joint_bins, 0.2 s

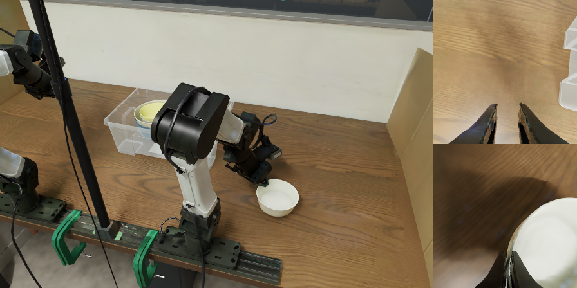R joints -12 78 32 -21 23 17, 248 -374 56, 26 -45 -85, -60 -77 23, 5. L joints 9 61 56 -45 1 0, 292 302 225, 62 11 -77, 17 -99 0, 20. Camera -438 -412 728, 76 21 -62, 27 -96 1

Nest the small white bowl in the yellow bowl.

133 106 152 81 128 126 0 128 128 128 128 128 128 57
